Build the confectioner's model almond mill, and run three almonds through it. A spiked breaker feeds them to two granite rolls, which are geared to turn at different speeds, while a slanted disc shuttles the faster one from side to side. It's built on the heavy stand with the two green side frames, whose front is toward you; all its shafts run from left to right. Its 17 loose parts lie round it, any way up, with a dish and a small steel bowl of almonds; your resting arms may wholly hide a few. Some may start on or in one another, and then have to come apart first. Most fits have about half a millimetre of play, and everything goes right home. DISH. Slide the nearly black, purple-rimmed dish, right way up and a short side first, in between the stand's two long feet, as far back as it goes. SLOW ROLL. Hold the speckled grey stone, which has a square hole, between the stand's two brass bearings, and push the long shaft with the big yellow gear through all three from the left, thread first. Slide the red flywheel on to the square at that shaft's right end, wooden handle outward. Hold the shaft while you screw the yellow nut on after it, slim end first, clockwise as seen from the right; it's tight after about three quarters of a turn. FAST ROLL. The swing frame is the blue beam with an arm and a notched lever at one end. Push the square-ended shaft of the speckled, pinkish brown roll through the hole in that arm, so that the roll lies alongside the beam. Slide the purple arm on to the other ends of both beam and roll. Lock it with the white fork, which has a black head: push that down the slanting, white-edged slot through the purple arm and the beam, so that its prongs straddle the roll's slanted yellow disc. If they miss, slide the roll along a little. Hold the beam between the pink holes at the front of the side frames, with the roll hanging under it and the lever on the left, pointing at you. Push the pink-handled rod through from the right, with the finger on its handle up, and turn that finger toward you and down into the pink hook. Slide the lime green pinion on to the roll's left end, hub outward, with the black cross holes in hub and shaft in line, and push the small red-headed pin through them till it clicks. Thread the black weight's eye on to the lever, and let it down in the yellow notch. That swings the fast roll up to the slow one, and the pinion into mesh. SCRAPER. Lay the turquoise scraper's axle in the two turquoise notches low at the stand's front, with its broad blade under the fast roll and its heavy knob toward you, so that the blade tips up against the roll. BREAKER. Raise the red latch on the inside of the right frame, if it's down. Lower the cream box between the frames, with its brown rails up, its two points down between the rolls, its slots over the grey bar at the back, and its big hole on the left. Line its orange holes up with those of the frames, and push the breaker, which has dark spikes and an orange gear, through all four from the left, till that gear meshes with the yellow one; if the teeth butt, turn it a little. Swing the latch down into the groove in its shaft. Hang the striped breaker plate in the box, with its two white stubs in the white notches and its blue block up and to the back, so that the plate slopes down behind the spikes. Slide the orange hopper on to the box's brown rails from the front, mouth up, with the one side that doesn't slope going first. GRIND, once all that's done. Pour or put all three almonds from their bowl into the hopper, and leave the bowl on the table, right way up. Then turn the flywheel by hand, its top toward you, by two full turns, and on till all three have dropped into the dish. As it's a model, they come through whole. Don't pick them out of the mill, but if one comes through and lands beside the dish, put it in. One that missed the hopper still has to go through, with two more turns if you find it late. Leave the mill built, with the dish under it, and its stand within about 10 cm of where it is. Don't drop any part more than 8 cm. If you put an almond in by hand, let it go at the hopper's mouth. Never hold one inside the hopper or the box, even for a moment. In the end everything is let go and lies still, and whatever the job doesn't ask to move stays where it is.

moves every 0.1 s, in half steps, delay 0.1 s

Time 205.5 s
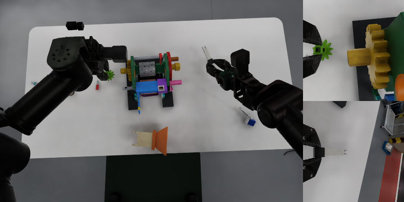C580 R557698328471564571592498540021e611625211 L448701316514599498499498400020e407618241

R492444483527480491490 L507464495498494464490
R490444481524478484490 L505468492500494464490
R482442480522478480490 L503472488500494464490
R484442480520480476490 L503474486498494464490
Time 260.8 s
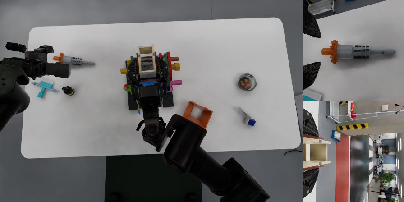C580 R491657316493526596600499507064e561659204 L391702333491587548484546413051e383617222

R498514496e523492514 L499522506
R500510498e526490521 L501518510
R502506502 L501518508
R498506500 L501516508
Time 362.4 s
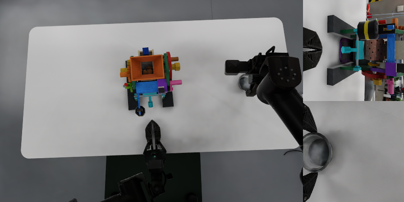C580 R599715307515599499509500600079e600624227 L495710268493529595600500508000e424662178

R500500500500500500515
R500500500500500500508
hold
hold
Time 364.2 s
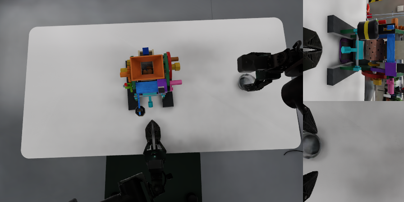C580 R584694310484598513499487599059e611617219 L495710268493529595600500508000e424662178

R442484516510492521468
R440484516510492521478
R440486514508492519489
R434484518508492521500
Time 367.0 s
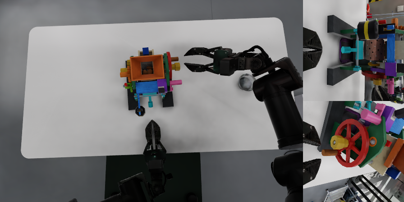C580 R527689326420554525493451587028e587633231 L495710268493529595600500508000e424662178

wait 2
R487506505
R479512506
R480510504
R485508505
R487508505
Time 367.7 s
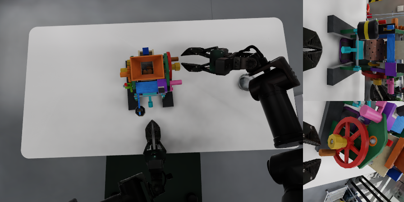C580 R524691327420554525493451587028e585633232 L495710268493529595600500508000e424662178

R486508503
R485508505
R492504503
R492504503
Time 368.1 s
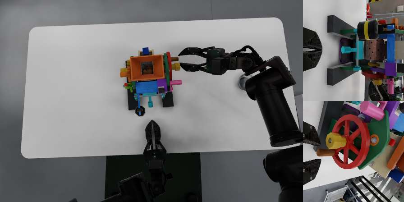C580 R522692327420554524493451587028e583633234 L495710268493529595600500508000e424662178

R490508503
R488506503
R494502501500500502479
R498500502502500502479
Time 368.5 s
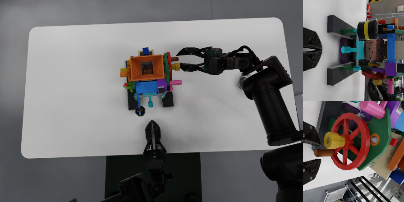C580 R520693328419554524493450587020e581633234 L495710268493529595600500508000e424662178

R500500502502500500485
R498500502500500500491
R498500500500500500491
R500500500500500500491
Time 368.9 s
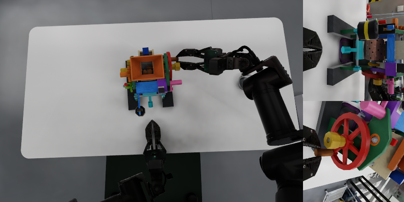C580 R520693328419554525493450586017e581633235 L495710268493529595600500508000e424662178

hold
hold
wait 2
R499482506
R499466514
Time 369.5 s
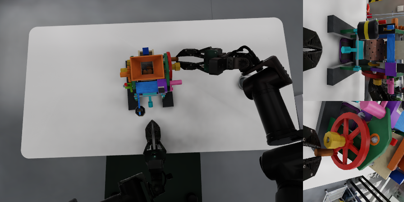C580 R520692328420554524493451587017e582633234 L495710268493529595600500508000e424662178

R499452512
R497444508
R498444496
R500452484
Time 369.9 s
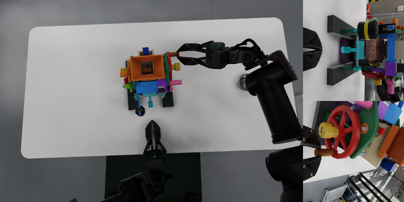C580 R520683329420554525493451587017e586632232 L495710268493529595600500508000e424662178

R501456474
R501462468
R502470460
R502476456
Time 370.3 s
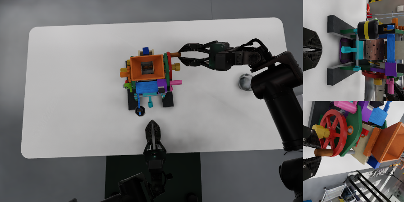C580 R521676324419554525494450587017e594632226 L495710268493529595600500508000e424662178

R501486452
R501496450
R503506448
R503514448
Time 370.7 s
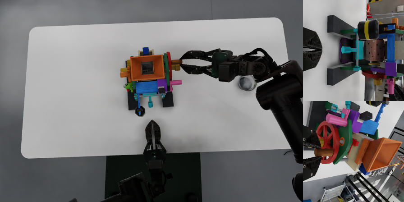C580 R521674315419553526494450586017e601631218 L495710268493529595600500508000e424662178

R503526452
R502534456
R502542464
R501550470
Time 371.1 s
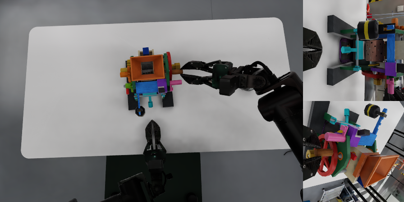C580 R522679307419553525493449586017e604632213 L495710268493529595600500508000e424662178

R500554480
R499560488
R498552504
R499546512
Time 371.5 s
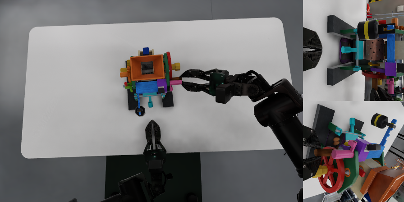C580 R522689305419554524493450586017e602635212 L495710268493529595600500508000e424662178

R498540522
R497536530
R496528538
R496524542
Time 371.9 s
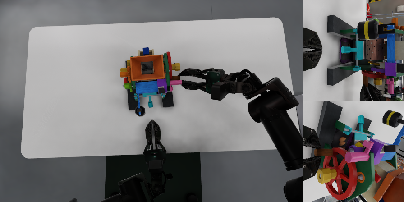C580 R521697312419553525493450586017e594638219 L495710268493529595600500508000e424662178

R495514546
R495506548
R495496548
R495488546
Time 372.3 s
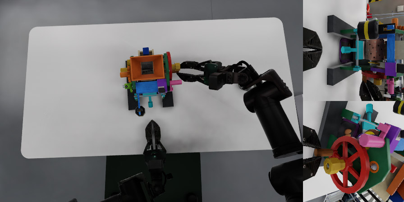C580 R521698320419553524493450586017e587637226 L495710268493529595600500508000e424662178

R497490528
R497482528
R497474532
R497462534
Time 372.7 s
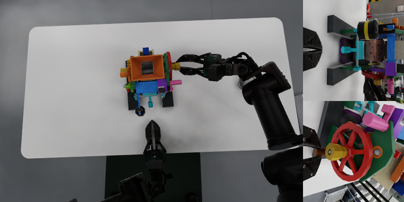C580 R520695326419554524493451587017e582634233 L495710268493529595600500508000e424662178

R497456528
R498470518
R499482510
R498494502
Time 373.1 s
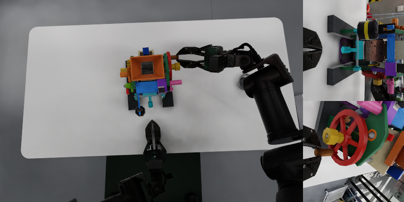C580 R520691329419554524493450587017e581633235 L495710268493529595600500508000e424662178

R498496502
R500496502
R500496502
R500496502
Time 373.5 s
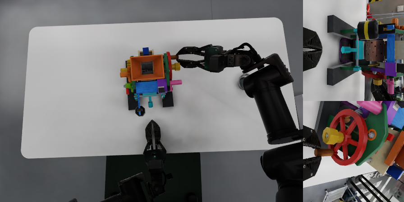C580 R520691329419554524493450587017e581633235 L495710268493529595600500508000e424662178

R500496502
hold
hold
hold
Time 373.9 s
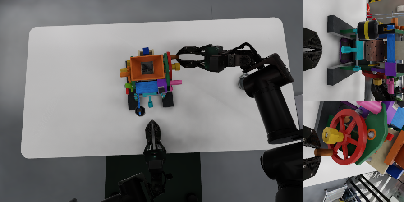C580 R520690329419554524493450586017e581633235 L495710268493529595600500508000e424662178

hold
hold
R498482502
R497462506
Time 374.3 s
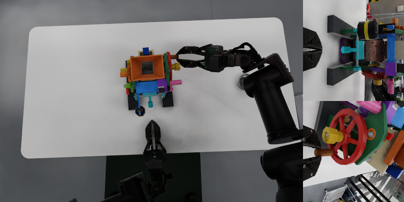C580 R520689329420554524493451587017e583632234 L495710268493529595600500508000e424662178

R498452498
R499454490
R500456480
R501460472
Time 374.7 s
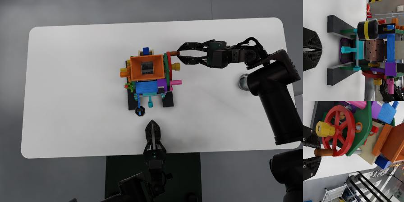C580 R520680328420554525493451587017e589632230 L495710268493529595600500508000e424662178

R502468464
R502474458
R503484452
R503492450
